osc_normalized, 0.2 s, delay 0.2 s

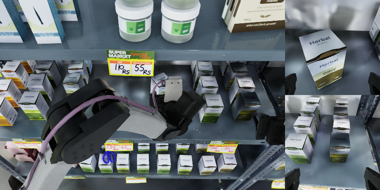R 255 -312 180, 89 6 -45, 7 -100 2, 78. L 404 -49 90, 94 5 -34, 6 -100 1, 85. Camera -82 34 672, 63 1 -77, 1 -100 0

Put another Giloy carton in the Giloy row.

[0.002, 0.007, -0.001, 0.003, -0.002, 0.004, -0.75, -0.005, 0.004, 0.000, 0.003, 0.000, -0.003, -0.91]
